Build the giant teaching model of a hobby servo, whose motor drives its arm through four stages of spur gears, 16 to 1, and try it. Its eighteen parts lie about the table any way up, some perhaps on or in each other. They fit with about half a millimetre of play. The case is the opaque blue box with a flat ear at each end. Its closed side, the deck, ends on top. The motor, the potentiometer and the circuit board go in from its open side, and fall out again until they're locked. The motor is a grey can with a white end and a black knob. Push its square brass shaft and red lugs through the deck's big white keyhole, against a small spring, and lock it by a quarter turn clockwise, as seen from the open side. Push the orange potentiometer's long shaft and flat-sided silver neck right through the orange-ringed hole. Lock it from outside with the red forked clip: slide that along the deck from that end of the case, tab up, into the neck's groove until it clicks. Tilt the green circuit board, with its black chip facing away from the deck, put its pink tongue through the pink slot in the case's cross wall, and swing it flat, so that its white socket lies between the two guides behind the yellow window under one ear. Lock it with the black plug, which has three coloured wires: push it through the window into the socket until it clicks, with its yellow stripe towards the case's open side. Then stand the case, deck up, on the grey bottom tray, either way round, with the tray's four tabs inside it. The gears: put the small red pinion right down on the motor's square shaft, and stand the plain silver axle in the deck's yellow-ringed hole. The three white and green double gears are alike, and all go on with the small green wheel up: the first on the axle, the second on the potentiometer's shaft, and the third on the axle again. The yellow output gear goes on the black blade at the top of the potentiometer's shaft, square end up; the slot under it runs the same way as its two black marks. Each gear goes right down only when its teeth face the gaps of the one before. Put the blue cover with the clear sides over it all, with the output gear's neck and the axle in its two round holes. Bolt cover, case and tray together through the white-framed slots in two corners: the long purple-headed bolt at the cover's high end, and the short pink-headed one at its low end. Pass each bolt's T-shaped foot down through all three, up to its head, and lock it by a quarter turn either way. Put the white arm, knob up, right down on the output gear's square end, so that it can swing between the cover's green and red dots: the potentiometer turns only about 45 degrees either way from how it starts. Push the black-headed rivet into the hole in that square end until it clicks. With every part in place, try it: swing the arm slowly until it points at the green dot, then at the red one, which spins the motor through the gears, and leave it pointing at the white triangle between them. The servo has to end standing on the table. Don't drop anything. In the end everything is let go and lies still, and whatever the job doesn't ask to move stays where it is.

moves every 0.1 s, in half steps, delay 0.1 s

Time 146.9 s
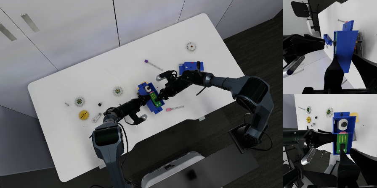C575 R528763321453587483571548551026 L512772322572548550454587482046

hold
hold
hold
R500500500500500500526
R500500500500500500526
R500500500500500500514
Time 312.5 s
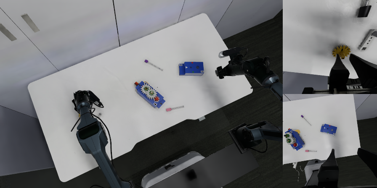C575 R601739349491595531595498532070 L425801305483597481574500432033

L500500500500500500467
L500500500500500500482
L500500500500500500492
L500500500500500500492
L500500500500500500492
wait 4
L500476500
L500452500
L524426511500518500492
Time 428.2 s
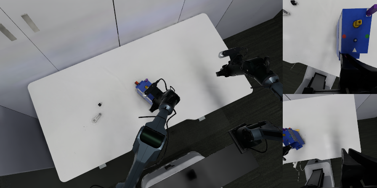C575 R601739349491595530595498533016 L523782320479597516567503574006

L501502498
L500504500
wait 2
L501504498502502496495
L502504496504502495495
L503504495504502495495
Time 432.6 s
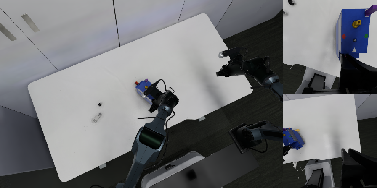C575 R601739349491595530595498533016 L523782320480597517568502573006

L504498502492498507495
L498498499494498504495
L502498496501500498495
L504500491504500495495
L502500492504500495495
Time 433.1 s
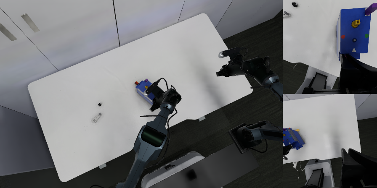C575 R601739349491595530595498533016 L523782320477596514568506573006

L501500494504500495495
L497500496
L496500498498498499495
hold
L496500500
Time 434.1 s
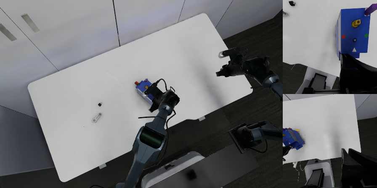C575 R601739349491595530595498533016 L523782320480597517569502573006

L498502499500498500495
L496502500
hold
L497500496504498497495
L498500495504498495495
L499502493505498494495
L500502496505498494495
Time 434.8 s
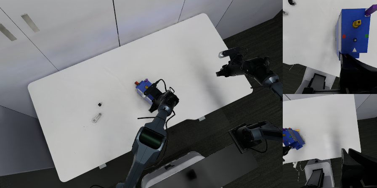C575 R601739349491595530595498533016 L523782320481597518568500573006

L499502497504498497495
L496502500500498500495
L496502500
L496502500
L498502499504500497495
L500502496504500495495
L501504494504500495495
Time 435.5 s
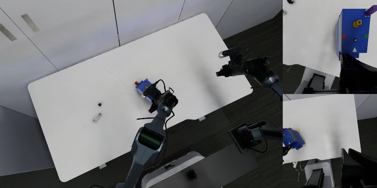C575 R601739349491595530595498533016 L523782320482597519568498573006

L505504494504500495495
L504506495500500500495
L504510500496500505495
L504508500496500505495
L504508497
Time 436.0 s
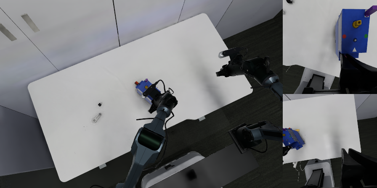C575 R601739349491595530595498533016 L523782320482596520568498573006

L502508496
L502508496
L502508496
L502508496
L502508496
L502508496
L502508496
L502508496
L502508496
L502508496
L502508496
L502500496
L502490496498498499495
L502486496
L502482496
L504484497
L504484497
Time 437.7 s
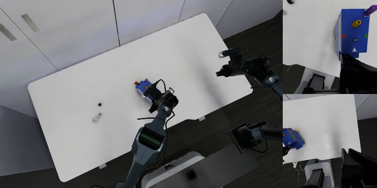C575 R601739349491595530595498533016 L523782320482597519568498573006

L503488499
L503492499
L503490499
L503490499
L503490499
L503490499
L503490499
L503492499
L503492499
L502492501
L502492501
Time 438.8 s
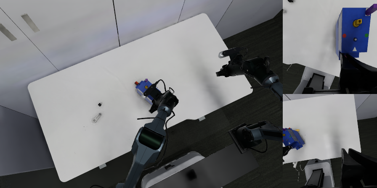C575 R601739349491595530595498533016 L523782319482597518567498574006

L502492501
L500494500
L500496500
L499496502
L499496502
L500496500
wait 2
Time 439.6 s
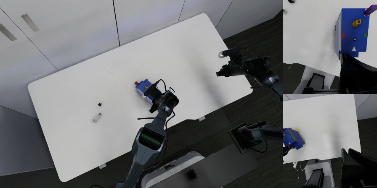C575 R601739349491595530595498533016 L523782319482597518567498574006

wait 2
L504504502492500507495
L508506502487500514495
L503508504485498513495
L497510505489498510495
L500510500494500504495
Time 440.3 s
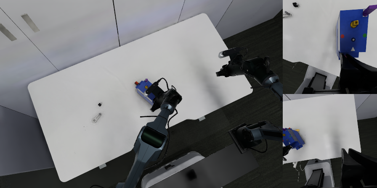C575 R601739349491595530595498533016 L524781320476596513567506574006

L504510497498500499495
L505510494504500497495
L506510492505500494495
L501510494
L496508500
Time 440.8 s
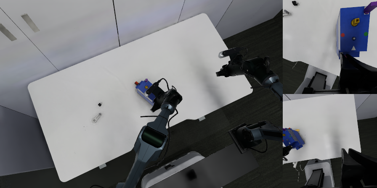C575 R601739349491595530595498533016 L524782319478597514568505574006

L493506506499498502495
L490508507
L493506506
L492508503501498498495
L496508498504498497495
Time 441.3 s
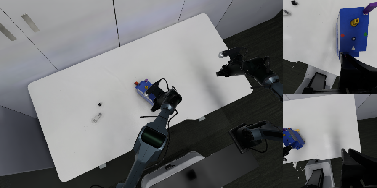C575 R601739349491595530595498533016 L524782320478596514567505574006

L500510496507500494495
L496508498504498495495
L493508501
L491506505500498500495
L489506508497498501495
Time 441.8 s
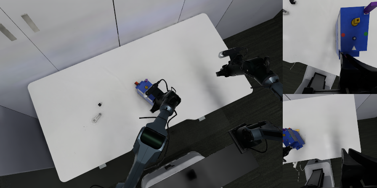C575 R601739349491595530595498533016 L524782319479597516568502573006

L490506507499498502495
L492508503501498498495
L496508498504498495495
L503510495507498494495
L496508498504498495495
L492506503
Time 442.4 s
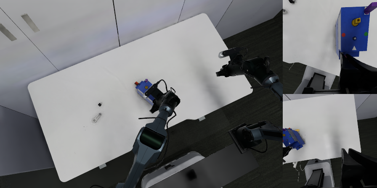C575 R601739349491595530595498533016 L524782319481597518568500574006

L490506507
L488506507499498502495
L489506506
L491506505501498498495
L497508501504498495495
L501508498507500494495
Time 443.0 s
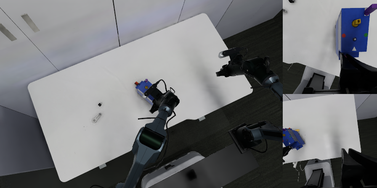C575 R601739349491595530595498533016 L524782319482597518567499574006

L496508498504498495495
L492506503
L490506507
L488504507499498502495
L488506507
L490504507503498499495
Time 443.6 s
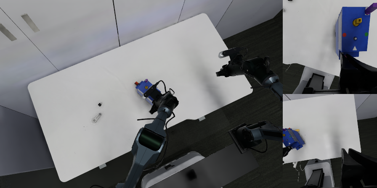C575 R601739349491595530595498533016 L524782319483597520567497574006

L496506503504498495495
L501508498507500494495
L499508497
L499508502503500499495
L498510504496500505495
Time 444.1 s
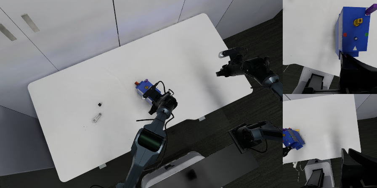C575 R601739349491595530595498533016 L524783318485596522567494574006

L499512506491500509495
L499512506492500507495
L500510504496500505495
L499512502
L499512502
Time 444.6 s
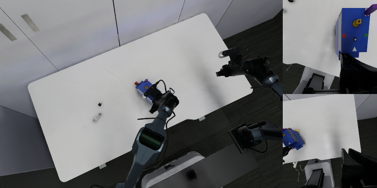C575 R601739349491595530595498533016 L524782319482596519567498574006

L499510502
L499512502
L499510502
L499510502
L498510499
L498508499
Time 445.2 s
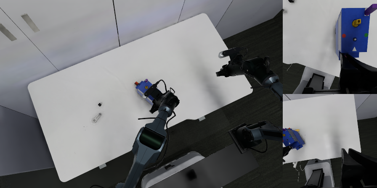C575 R601739349491595530595498533016 L524783319481596519567499574006

L498508499
L498508499
L498508499
L497506501
L497504501
L497494501
L497496501
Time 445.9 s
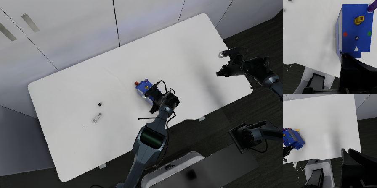C575 R601739349491595530595498533016 L524784319481597518568499574006

L499496502
L499496502
L500496500
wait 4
L501500498
L502504496497500501495
L500504496
L500506496
L500506496
L500506496
L497506496496514503495
L496506498496528503495
L496506498498540504495
L499506497499546502495
L500506496499548502495
L500506496499548502495
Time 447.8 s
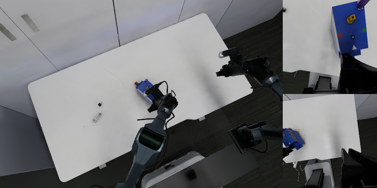C575 R601739349491595530595498533016 L524784319486596522584500555006

L500506496499548502495
L500506496497546501495
L500506496497546501495
L499504497497546501495
L502504496498546499495
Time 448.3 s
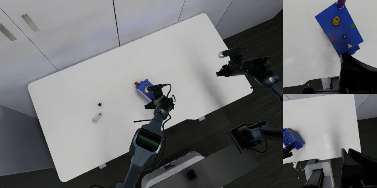C575 R601739349491595530595498533016 L524784319493596526597501524006

L502504496498546499495
L502504496498546499495
L502504496498544499495
L503502495500544500495
L504502495500544500495
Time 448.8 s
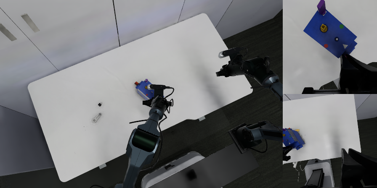C575 R601739349491595530595498533016 L524784320501596527600500494006

L504502495498546499495
L504502495497546501495
L504502495498546499495
L504502495498546499495
L504500495498546499495
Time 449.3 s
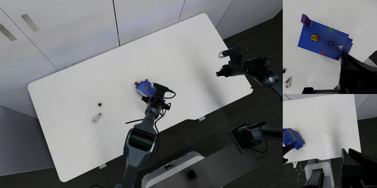C575 R601739349491595530595498533016 L524784320510596525591501459006

L504500495498546499495
L506500496497546501495
L506500496497546501495
L505500498498530499495
L505500498496516498495
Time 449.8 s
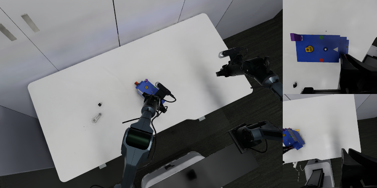C575 R601739349491595530595498533016 L524784319517596521573502432006

L505500498
L505500498
L505500498
L505500498
L505500498
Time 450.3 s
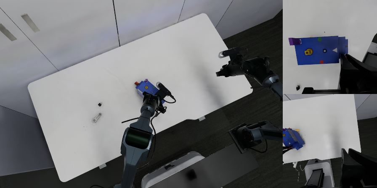C575 R601739349491595530595498533016 L524784319518596520572501431006

hold
hold
hold
hold
L500500500500500500514
L500500500500500500508
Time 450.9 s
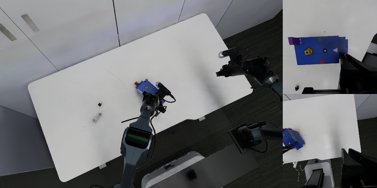C575 R601739349491595530595498533016 L524784319518596519573500432008

hold
hold
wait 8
L498478499
L495458496
L494442493
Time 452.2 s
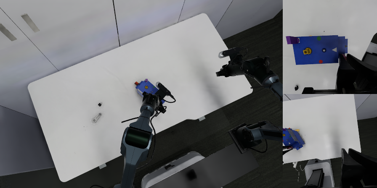C575 R601739349491595530595498533016 L524783319518596519573500431014

L492436489
L491460487
L491482487
L492498489
L491502491
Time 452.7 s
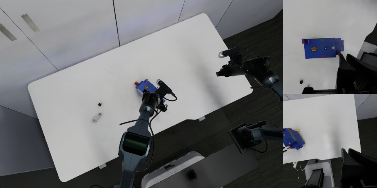C575 R601739349491595530595498533016 L524774319519596520573499431014

L493502492
L494500493
L497500496
hold
hold
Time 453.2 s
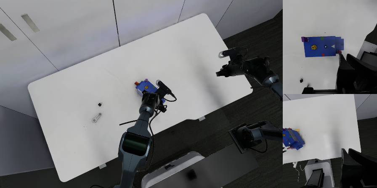C575 R601739349491595530595498533016 L523774318518596519573500432014

hold
L469498501500494500538
L440496505499486502538
L417496507499482502525
L437496508499486502506
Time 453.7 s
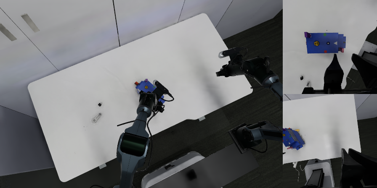C575 R601739349491595530595498533016 L516774318517597519577499436051

L439500502497494505500
L434502500495498511500
L419504498493500514500
L439504498495500511500
L438504500494504513500
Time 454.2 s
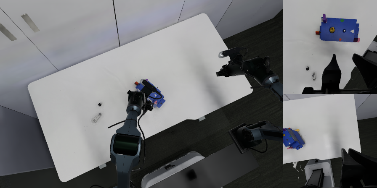C575 R601739349491595530595498533016 L501775318510598516580502440052

L434506500493506514500
L419508498490508517500
L441510499491506514500
L438516495489508515500
L434522491485508517500
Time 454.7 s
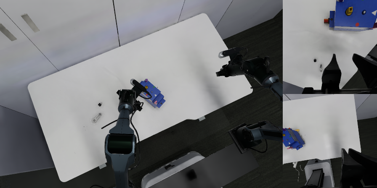C575 R601739349491595530595498533016 L488775317501599511578506438052

L422524488482510520500
L441520490487508514500
L440522487487508514500
L434526485484508515500
L423530481480508519500
